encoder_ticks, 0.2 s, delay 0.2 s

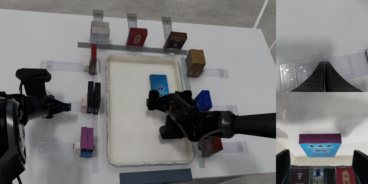R joints 55 112 -51 -86 35 -53, 331 -59 41, 70 1 -72, -1 100 0, 79. L joints 9 100 -30 -94 24 104, 310 267 17, 45 -31 -84, -16 -95 27, 0. Camera -8 199 719, 45 -23 -87, -9 -97 21
2668,3317,1469,1074,2443,1440,79,2152,3190,1705,975,2317,3234,0

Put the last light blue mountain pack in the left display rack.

2653,3346,1460,1033,2433,1475,78,2150,3194,1717,978,2307,3235,0
